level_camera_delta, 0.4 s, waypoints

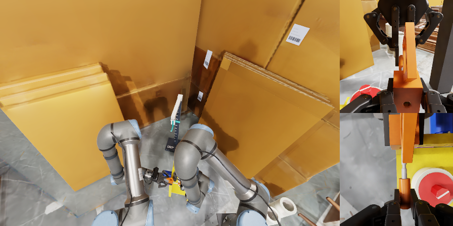R 111 1189 379, -16 99 4, 21 0 98, 15. L 31 1187 396, 95 26 -20, -21 0 -98, 33. Camera 1576, 1 72 70, 100 -2 0

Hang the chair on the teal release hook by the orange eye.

R490500502500499501485 L500500500500500500467
